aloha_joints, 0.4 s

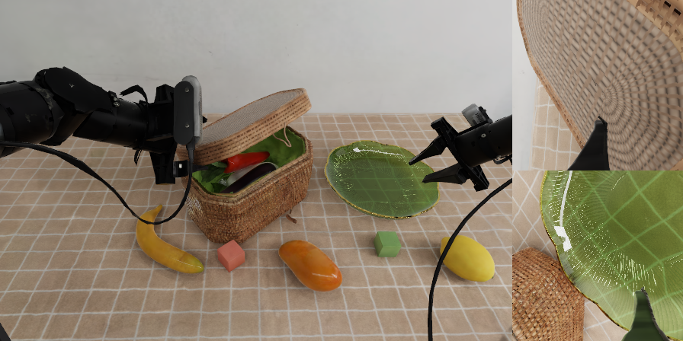R joints -17 117 -92 41 62 8, 468 -303 110, 34 50 -80, -55 -58 -60, 39. L joints -12 94 -72 -46 35 117, 425 115 200, 55 -53 -64, -78 -4 -63, 73. Camera 15 27 516, 74 -1 -67, 0 -100 1
[-0.211, 1.646, -1.260, -0.805, 0.610, 2.046, 0.73, -0.294, 2.035, -1.601, 0.714, 1.084, 0.145, 0.39]

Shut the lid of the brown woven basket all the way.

[-0.395, 1.602, -1.120, -0.394, 0.305, 1.902, 0.83, -0.397, 2.070, -1.560, 0.772, 1.095, -0.068, 0.33]
